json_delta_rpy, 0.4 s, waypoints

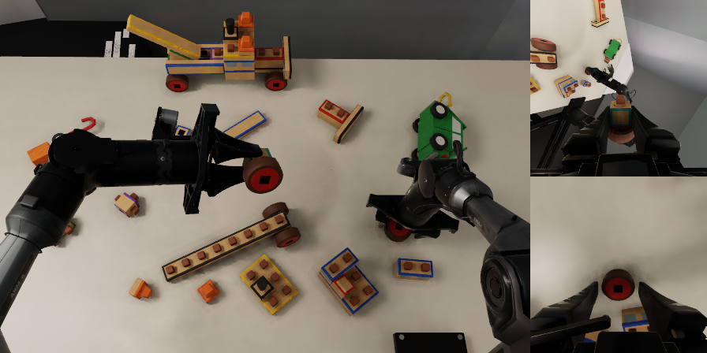R 304 -268 25, -2 2 -100, -32 -95 -1, 65. L 296 22 312, 19 -91 -36, 47 -23 85, 31. Camera 9 5 865, 43 -1 -90, 0 -100 1

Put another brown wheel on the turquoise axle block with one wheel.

{"right": {"position": {"x": 0.9, "y": -0.1, "z": -11.7}, "rotation": {"roll": 0.0, "pitch": -0.2, "yaw": 0.2}, "grip": 0.63}, "left": {"grip": 0.18}}
